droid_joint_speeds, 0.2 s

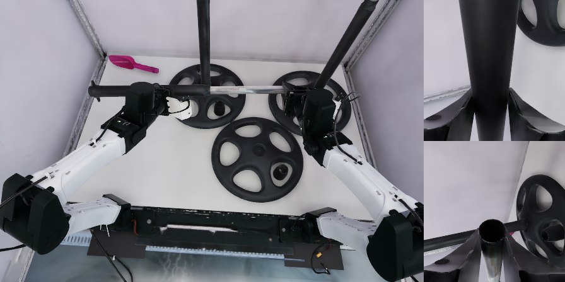R joints 17 68 43 8 16 91, 389 -199 244, 96 1 -28, -27 -8 -96, 24. L joints -23 70 46 -1 -7 77, 380 208 215, 88 -24 -42, -44 -7 -89, 37. Camera -107 9 825, 46 2 -89, 6 -100 0

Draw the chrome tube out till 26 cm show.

[0.00, 0.00, 0.00, 0.00, 0.00, 0.00, 1.00, 0.01, 0.00, 0.00, 0.00, 0.01, 0.00, 1.00]
